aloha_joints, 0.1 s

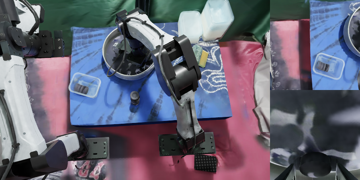R joints 27 123 94 -74 7 -30, 325 -59 44, -15 -21 -97, 84 -54 -1, 46. L joints 12 77 97 -83 6 11, 277 239 306, 46 -1 -89, -2 -100 1, 98. Camera -46 -12 869, 30 0 -95, -5 -100 -1
[0.204, 1.350, 1.699, -1.455, 0.110, 0.195, 1.00, 0.470, 2.148, 1.646, -1.297, 0.121, -0.526, 0.47]

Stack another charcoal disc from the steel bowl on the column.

[0.204, 1.350, 1.699, -1.455, 0.110, 0.195, 1.00, 0.472, 2.154, 1.633, -1.285, 0.124, -0.523, 0.25]
